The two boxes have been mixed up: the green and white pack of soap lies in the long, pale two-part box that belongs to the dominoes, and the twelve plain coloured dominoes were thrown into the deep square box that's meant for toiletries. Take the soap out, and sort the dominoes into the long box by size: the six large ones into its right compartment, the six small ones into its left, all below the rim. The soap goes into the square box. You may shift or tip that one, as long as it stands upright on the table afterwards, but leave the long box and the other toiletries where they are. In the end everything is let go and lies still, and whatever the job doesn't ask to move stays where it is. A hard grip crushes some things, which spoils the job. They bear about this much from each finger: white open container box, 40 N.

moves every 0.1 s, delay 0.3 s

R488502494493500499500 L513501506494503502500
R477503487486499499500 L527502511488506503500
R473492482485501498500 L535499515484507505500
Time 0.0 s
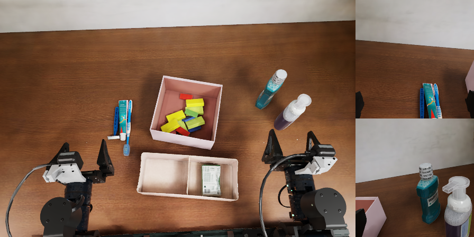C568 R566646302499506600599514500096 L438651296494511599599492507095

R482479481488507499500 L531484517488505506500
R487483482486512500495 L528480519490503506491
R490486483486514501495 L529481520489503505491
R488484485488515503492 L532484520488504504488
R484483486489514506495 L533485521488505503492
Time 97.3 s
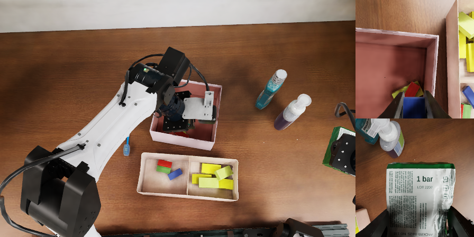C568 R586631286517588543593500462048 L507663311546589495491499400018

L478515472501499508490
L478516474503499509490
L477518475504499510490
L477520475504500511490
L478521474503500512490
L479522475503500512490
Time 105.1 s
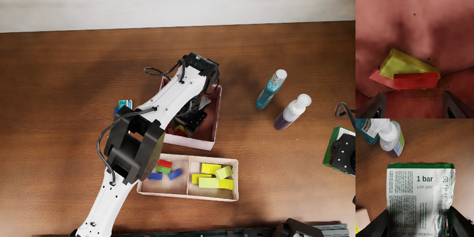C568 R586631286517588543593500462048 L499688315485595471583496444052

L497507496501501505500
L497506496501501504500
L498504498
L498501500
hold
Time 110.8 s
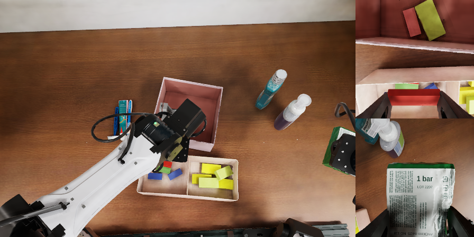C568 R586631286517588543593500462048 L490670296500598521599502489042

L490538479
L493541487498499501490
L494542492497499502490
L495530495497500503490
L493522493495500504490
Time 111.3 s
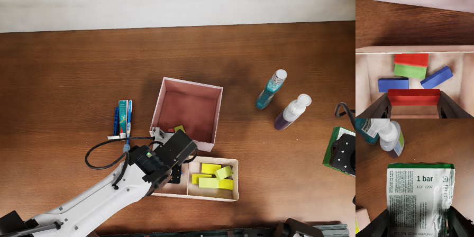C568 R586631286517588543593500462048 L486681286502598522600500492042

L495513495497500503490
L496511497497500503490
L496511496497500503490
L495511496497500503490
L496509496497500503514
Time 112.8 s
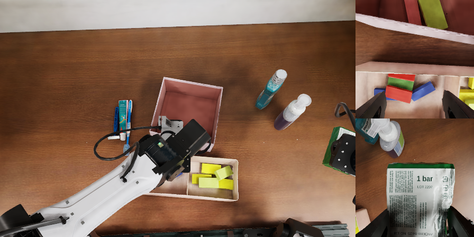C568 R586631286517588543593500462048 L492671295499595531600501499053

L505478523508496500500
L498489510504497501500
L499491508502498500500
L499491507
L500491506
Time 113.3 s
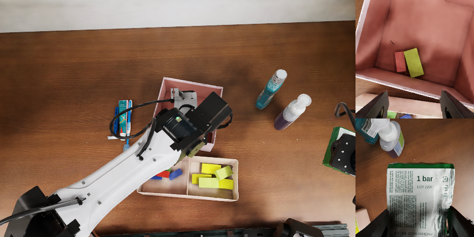C568 R586631286517588543593500462048 L499660309496590543600502506048

L500493505
L499496504
L499498502
hold
hold
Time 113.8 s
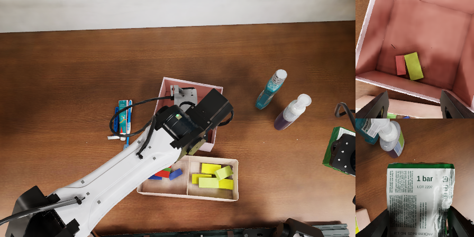C568 R586631286517588543593500462048 L500658310496589545600501507048

hold
L506505511494496500500
L512510523487493500500
L516522528483491498500
L516531523481490496500
L512537513480490495495
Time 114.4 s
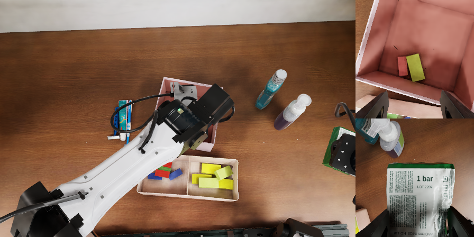C568 R586631286517588543593500462048 L500658313492591541599504510048

L510539507479490494495
L504541500479490494500
L501542496479490494500
L497541490480490494500
L495540487482491494500
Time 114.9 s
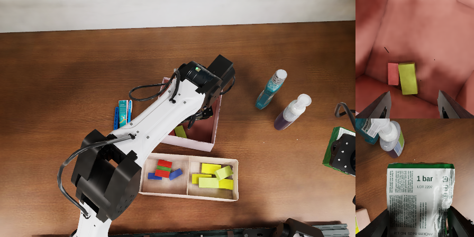C568 R586631286517588543593500462048 L502672323486598516597510523044

L495538486487494495500
L494539484491497496500
L496531483493499498500
L497521484494500499500
L500511489496500498500
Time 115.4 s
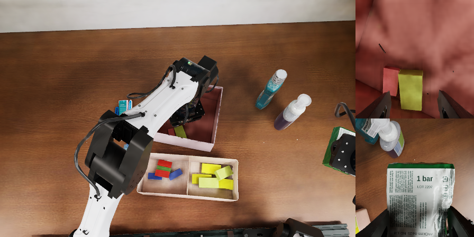C568 R586631286517588543593500462048 L498687322489599496594511532044

L501509490496500498500
L500508490496500498500
L501508491497500498500
L500506493
L501502496
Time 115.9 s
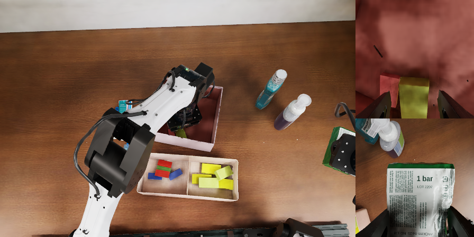C568 R586631286517588543593500462048 L497692320490599493594512533044

L501503498
L500506499
L499507499
L499506499
L498505499499501501470
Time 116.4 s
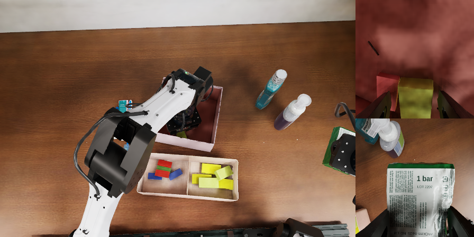C568 R586631286517588543593500462048 L497694318491599491594512533044

L498505499499501501470
L500507499500501500485
L499507499499501501486
L507490500499501501486
L516474502499501501486
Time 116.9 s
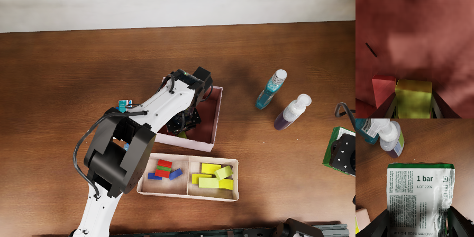C568 R586631286517588543593500462048 L497695318492599491594511533029

L520456507505501501490
L522444511513501501490
L513443507519502504490
L503439507524502506490
L493433507528502507490
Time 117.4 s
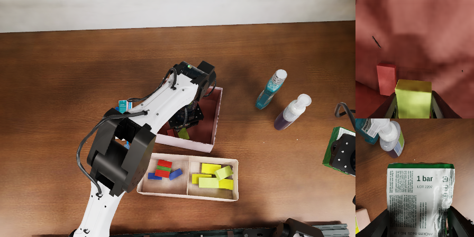C568 R586631286517588543593500462048 L498689319490599489594513533029

L485435505529502508490
L487455504522501507490
L491473504514500506490
L495486504508499504490
L498489502506500503490
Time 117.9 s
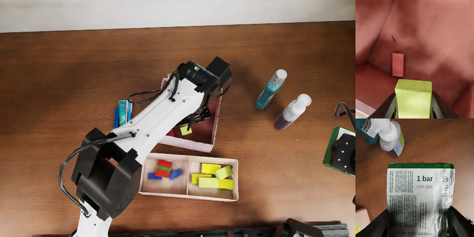C568 R586631286517588543593500462048 L499670319484598514594511532029

L500489501505500502490
L500489501505500501490
L501490500504500500490
L500491500503500500490
L500492501
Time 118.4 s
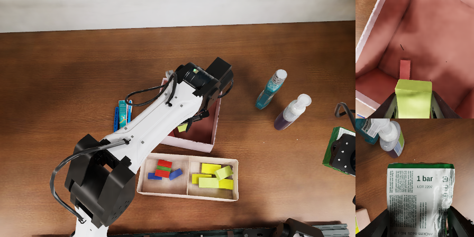C568 R586631286517588543593500462048 L497667320480596520594513533029

L501496501
L501498500
hold
hold
L506499488497506498490
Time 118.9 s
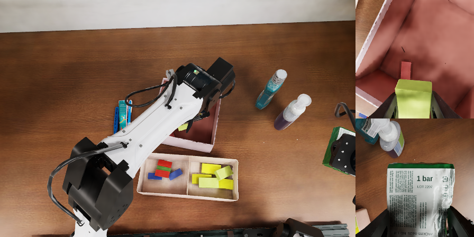C568 R586631286517588543593500462048 L497665320479595523594512533029

L511500476495511496490
L515502465492515495490
L518505461490518494490
L519509461489518493490
L518511460488519493490
L518512460488519493490
L518512460488519493490
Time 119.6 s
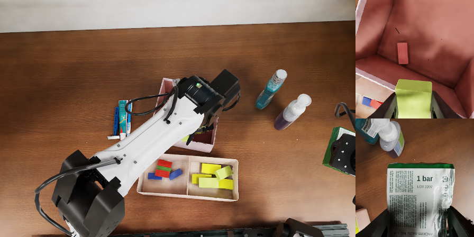C568 R586631286517588543593500462048 L501664310486597521598510520029

L518514460490516494490
L518516460491513496490
L517519461493508497490
L516521463495504498490
L512526468496501499490
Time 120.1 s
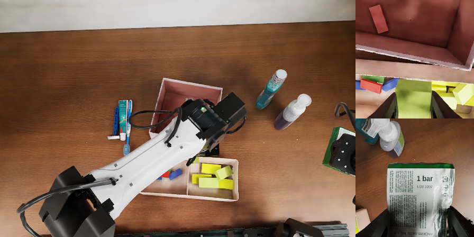C568 R586631286517588543593500462048 L507667296496599513600504498029

L509530473496499499490
L504535482496498499490
L500538489496498500490
L498528493496498501490
L497520493495499502490
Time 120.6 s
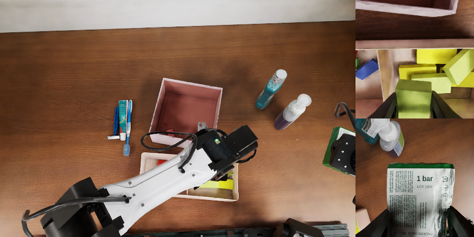C568 R586631286517588543593500462048 L514676284499599511600502491028

L498516494495500502490
L498516494495500502490
L498516494495500502490
L498516494495500502490
L498514495496500502514
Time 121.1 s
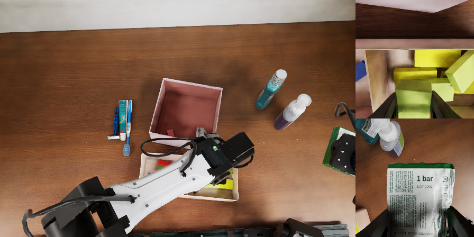C568 R586631286517588543593500462048 L514680283501599512600500493028

L498509497497500502510
L501484505499500501506
L502461513
L498449530503501498500
L493448544507501495500
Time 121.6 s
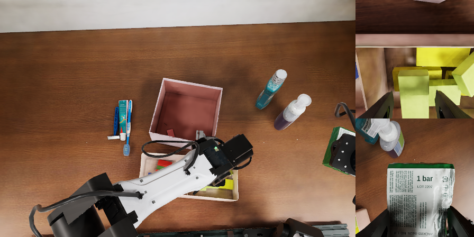C568 R586631286517588543593500462048 L513684281498600508600502492039

L483455547513503495500
L481456546519506495500
L480453545524507496506
L477453546526507497506
L472458543526506500506
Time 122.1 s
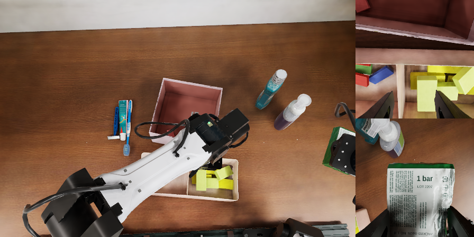C568 R586631286517588543593500462048 L509673289497600508600503494038

L469462542525506501500
L476471529518505503500
L482480516511503504500
L489487507507502503500
L491488505506501502500
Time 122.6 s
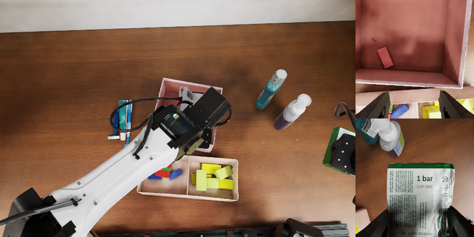C568 R586631286517588543593500462048 L503658307507593537599497487046

L492487505505500501500
L493486505505500500500
L494488505505500500500
L496492504503499500500
L498497502
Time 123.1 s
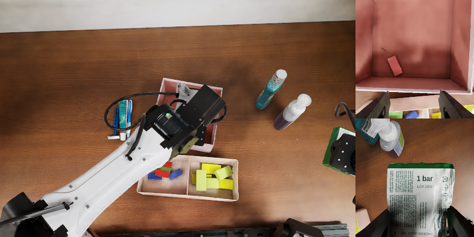C568 R586631286517588543593500462048 L501657309506591541599501484046

hold
hold
hold
L506503510492500501500
L512505521484500502500
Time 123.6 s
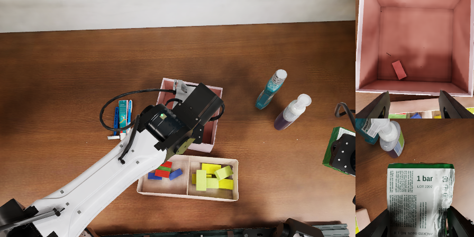C568 R586631286517588543593500462048 L500654310506589545599501485046

L515517526479501502495
L515531520477502500495
L509538507475503500495
L505539501475502499500
L502538496475502498500
L500538493475502498500
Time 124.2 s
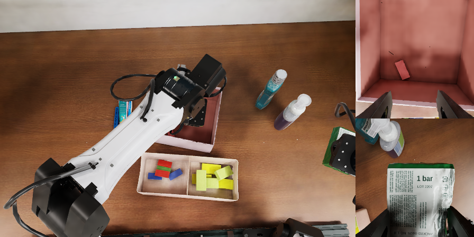C568 R586631286517588543593500462048 L500659318498597525599505487041

L498538491475502498500
L497538490475502499500
L496538489478501498500
L495538489481501498500
L496538488487501497500
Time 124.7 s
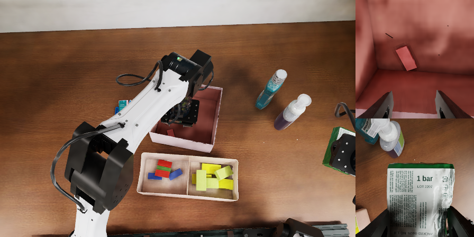C568 R586631286517588543593500462048 L495674316493599492599506485040

L496540487491501497500
L499531488493501498500
L500520488493500499500
L503513492495500498500
L503512493495500498500
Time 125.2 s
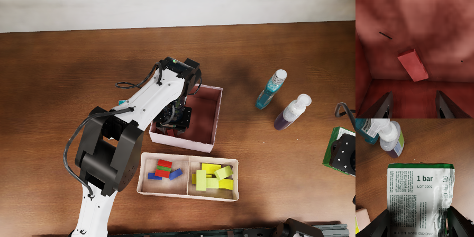C568 R586631286517588543593500462048 L491687314493597477599503484040

L503511493495500499500
L503511493495499499500
L503511494496499499500
L502508495497500499500
L501504498
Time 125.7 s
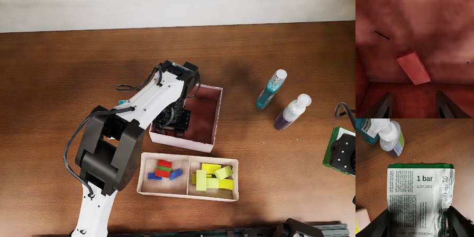C568 R586631286517588543593500462048 L490689313493597475599503483040

L501503499
L501510499
L500516499
L499517498
L499513498
